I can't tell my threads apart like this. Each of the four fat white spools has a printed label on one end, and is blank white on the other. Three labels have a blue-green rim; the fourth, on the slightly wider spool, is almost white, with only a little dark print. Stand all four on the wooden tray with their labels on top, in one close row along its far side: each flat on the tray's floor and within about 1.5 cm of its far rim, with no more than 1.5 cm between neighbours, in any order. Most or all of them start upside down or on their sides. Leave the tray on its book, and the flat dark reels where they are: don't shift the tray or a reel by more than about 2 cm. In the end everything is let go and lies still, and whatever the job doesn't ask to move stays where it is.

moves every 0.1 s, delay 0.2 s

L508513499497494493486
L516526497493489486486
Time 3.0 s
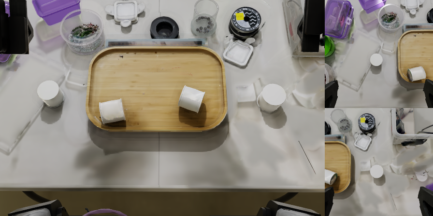C569 R563601319501587549600500498090 L439603320500588548600500500090

L521534496491480478492
L523532496492473473500
L522528498493467471500
L523526498492464470500
L523524498491463470500
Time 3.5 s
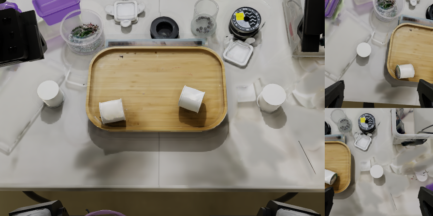C569 R563601319501587549600500498090 L446618317510593537594479528077

L524523498490463470500
L524523498488463471500
L524524497486463472500
L523525497483462473500
L523527497481462473500
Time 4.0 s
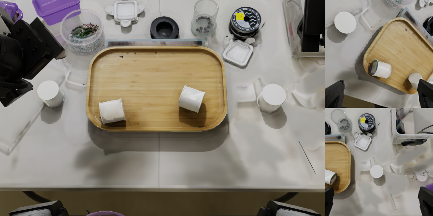C569 R563601319501587549600500498090 L452628316523592531566462565077

L523528497478463474500
L523528496477463475500
L523527495475463477500
L523527494473464478500
L523528494471464479500
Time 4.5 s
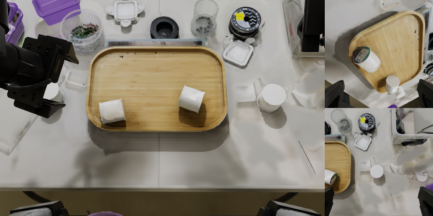C569 R563601319501587549600500498090 L460640314538591520516473595077

L523529493469465480500
L524530491470473484500
L524531489471482488500
L518521490479489491500
L512511491487493494500
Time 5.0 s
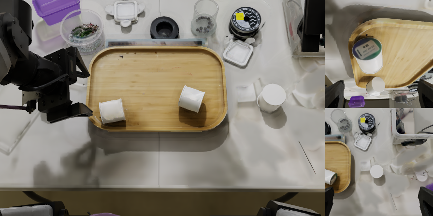C569 R563601319501587549600500498090 L466650314547588507483501599077

L507501492493495496500
L505499492494497496500
L505499491494498496500
L505499490495498497500
L505500490495499497500
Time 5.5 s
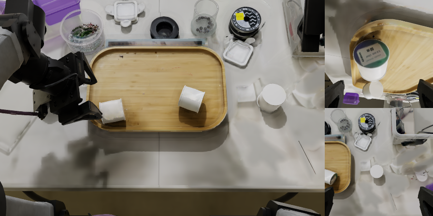C569 R563601319501587549600500498090 L469653314550587503478509597077

L503500491495499498500
L502499493497500499500
L501499496
hold
hold
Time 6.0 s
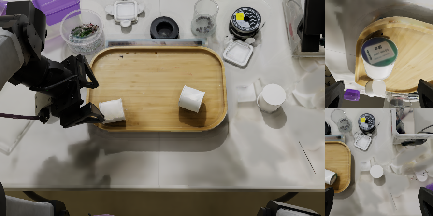C569 R563601319501587549600500498090 L469653312552586500477514596077

hold
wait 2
L503509502
L506517503502500500500
L509526504
L509529507
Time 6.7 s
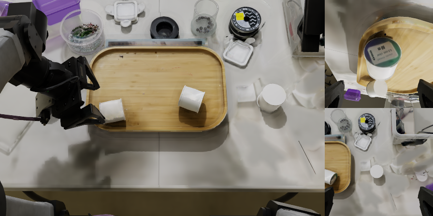C569 R563601319501587549600500498090 L471656310552586498478515596077

L507527509503500500500
L505525509
L503516509
L501509509
L500504509
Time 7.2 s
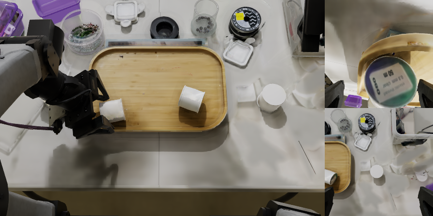C569 R563601319501587549600500498090 L473664309552586498479515597077

L500504507
L500504506
L500504505
L500503504
L500502502
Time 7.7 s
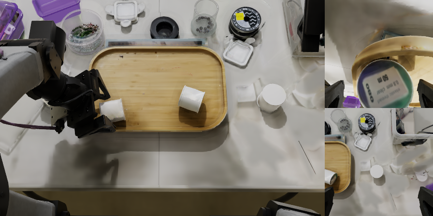C569 R563601319501587549600500498090 L474665311552586500479513597077

hold
hold
hold
hold
hold
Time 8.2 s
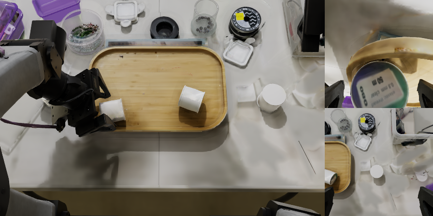C569 R563601319501587549600500498090 L474665312552586500478512597077

L495500495499510500500
L491500492498520500500
L492499492499519500500
L494496496501513500500
L496495495501507501500
L496495497501504501500
L496495499501503501500
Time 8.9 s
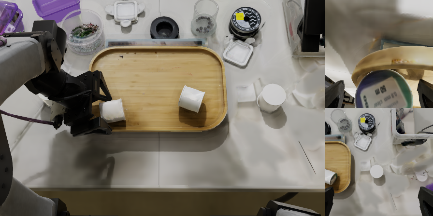C569 R563601319501587549600500498090 L473666309552585491494515599077

L496495500
L496495501
L497497501
L497498500
L498499500
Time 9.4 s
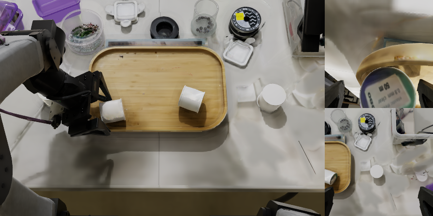C569 R563601319501587549600500498090 L472666309552585490496515599077

L499499501
L499499502
L500499502
hold
hold
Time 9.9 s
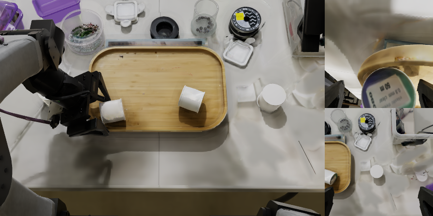C569 R563601319501587549600500498090 L472665309551585490496514599077

L504499505500493500500
L508499510500486500500
L508500509500487500500
L506502505500490499500
L506504500499495499500
L505505498498497499500
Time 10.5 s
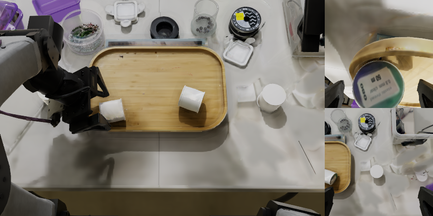C569 R563601319501587549600500498090 L472664312551586497486512598077

L505504498
L505504498
L504504498
L503502499
L502501500
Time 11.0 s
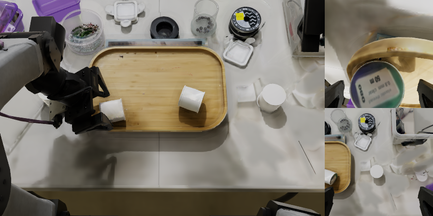C569 R563601319501587549600500498090 L473665312551586497483514598077

hold
hold
hold
hold
hold
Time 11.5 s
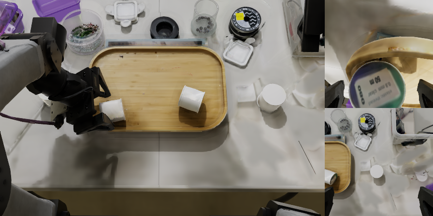C569 R563601319501587549600500498090 L473665312551586497483513598077

hold
hold
hold
hold
hold
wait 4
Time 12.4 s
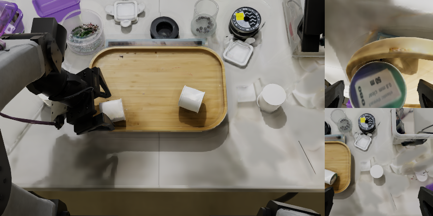C569 R563601319501587549600500498090 L473665312552586497483514598077

R500509501497498499491 L500500499500500500460
R500518502494496499491 L500500499500500500460
R500531503491490496494 L500500500500500500477
R500541504489484493500 L500500500501500500489
R500545504490479490500 L500500500501500500489
R500543505491476489500 L499500500501500500489
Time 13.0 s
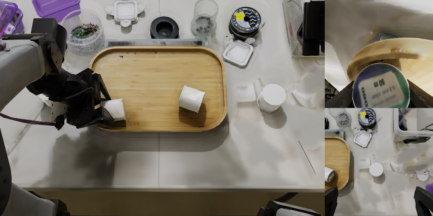C569 R563608320500590543600498504081 L473665312552586497483514598046

R500542506492474489500 L499487504507503501490
R500541506492473489500 L499475507513505503490
R500542505491472489500 L501471512523512505490
R500542505491472490500 L503472516530518507490
R500542504491471490500 L504480518534522510490
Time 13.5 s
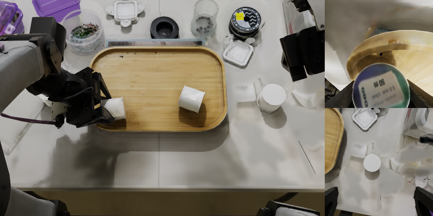C569 R563625321500595531594490533081 L474661313551586502487505599046

R500543503491471491500 L503488519535524512490
R499543503490471492500 L503490523537525513490
R499543503490471493500 L502488528539525514490
R499543502490471493500 L503487531540525515490
R499543500489471494500 L504485533541525516490
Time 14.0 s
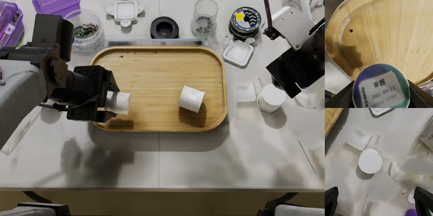C569 R563643324501598518574488566081 L477658315546587521521467592046

R499542498489474496500 L504483535542525517490
R499541497488478498500 L504482537542525518490
R498535495488484499500 L505480538543524519490
R498529494488489500500 L506478539543524520490
R497518493491493500500 L507477540544524521490
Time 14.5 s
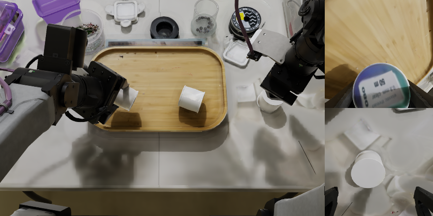C569 R563657326501600507555493583081 L480658320541583537552445565046

R498509493494496500500 L507475542544523521490
R498503494496497500500 L508473543544522523490
R498501494497498500500 L509472544544521524490
R498501493497498500500 L509472544544520525490
R498501493496498500500 L508474543543519526490
